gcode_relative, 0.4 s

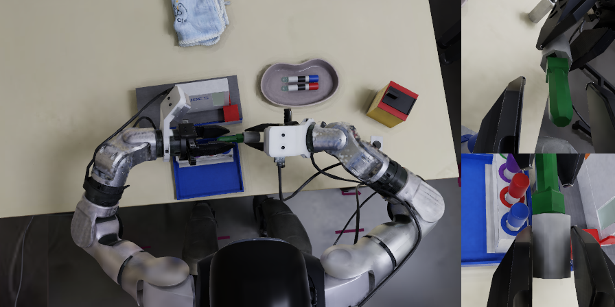R 260 -20 155, 19 84 -50, 96 -6 26, 19. L 258 30 167, 4 -96 -27, -79 -20 58, 35. Camera 114 31 921, 15 -1 -99, -7 -100 0

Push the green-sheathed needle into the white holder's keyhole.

T1 G91 G1 X0.0 Y0.0 Z0.0 A0.0 B0.0 C0.0 S0.0
T2 G91 G1 X1.6 Y0.6 Z0.1 A0.1 B-0.4 C0.4 S0.0
